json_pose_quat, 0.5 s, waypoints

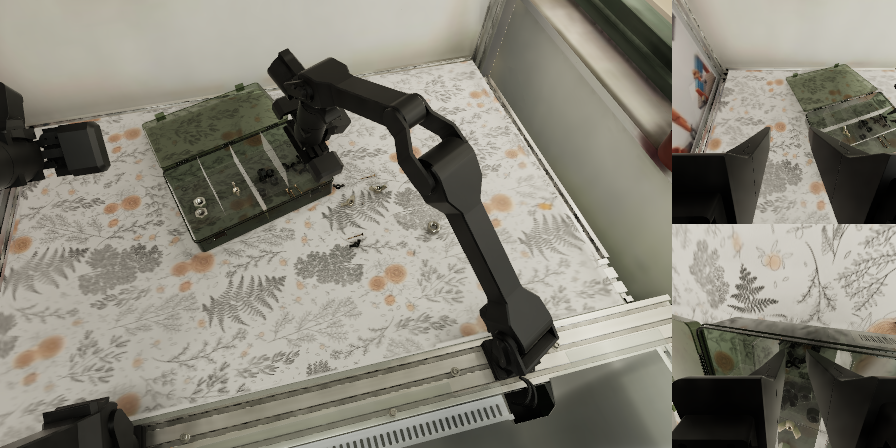R 485 -58 42, 27 15 -95, -90 -30 -30, 19. L 352 300 282, 74 -1 -67, -2 -100 -1, 35. Camera -119 7 716, 52 -12 -84, -23 -97 0
{"right": {"position": [0.485, -0.058, 0.042], "rotation": [0.139, -0.804, 0.574, -0.067], "gripper": 0.019}, "left": {"position": [0.352, 0.300, 0.282], "rotation": [0.000, -0.913, 0.012, -0.407], "gripper": 0.035}}

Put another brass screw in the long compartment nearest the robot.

{"right": {"position": [0.477, -0.053, 0.079], "rotation": [0.137, -0.803, 0.576, -0.066]}, "left": {"rotation": [0.001, -0.914, 0.012, -0.406]}}
